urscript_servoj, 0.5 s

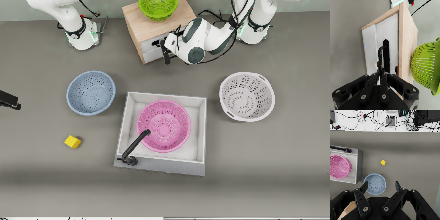R joints 12 12 -14 -80 4 91 -4, 616 -519 439, -1 3 -100, 4 -100 -3, 89. L joints -27 19 -28 -127 -46 120 46, 132 31 148, -72 -27 -64, -60 -23 77, 12. Camera 843 23 1026, -34 -3 -94, 1 100 -4
servoj([0.2015, 0.2061, -0.2479, -1.4021, 0.0760, 1.5959, -0.0626]) # right
rq_move(0) # right
servoj([-0.4795, 0.3397, -0.4949, -2.2124, -0.8031, 2.0937, 0.8068]) # left
rq_move(220) # left

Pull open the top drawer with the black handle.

servoj([-0.4124, 0.3979, -0.4295, -2.1183, -0.7039, 2.0010, 0.8315]) # left
rq_move(255) # left
